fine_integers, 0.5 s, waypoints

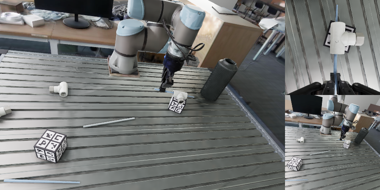R 259 122 87, 0 0 -100, 97 -25 0, 5. Camera 774 -192 519, -70 32 -64, 22 95 23
25884,12157,8701,-24815,-19216,5,502

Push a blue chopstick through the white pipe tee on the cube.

26784,15467,8695,-24832,-19216,-17,43
